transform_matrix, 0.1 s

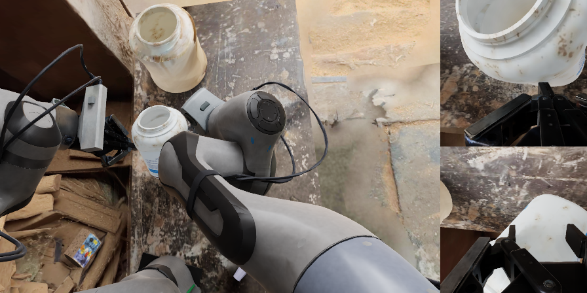R 363 298 134, -1 53 -85, -95 -26 -15, 61. L 320 439 141, 10 -48 -87, -96 -29 5, 1. Camera 206 91 861, 21 18 -96, 23 -96 -13
right matrix: 0.301 -0.954 -0.008 0.363 -0.809 -0.260 0.527 0.298 -0.505 -0.152 -0.850 0.134; gripper: 0.061
left matrix: 0.274 -0.956 0.104 0.320 -0.828 -0.290 -0.479 0.439 0.489 0.045 -0.871 0.141; gripper: 0.001

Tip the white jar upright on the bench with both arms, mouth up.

right matrix: 0.524 -0.851 0.046 0.353 -0.702 -0.400 0.589 0.329 -0.482 -0.341 -0.807 0.130
left matrix: 0.450 -0.889 0.090 0.294 -0.735 -0.426 -0.528 0.450 0.507 0.171 -0.845 0.137; gripper: 0.000
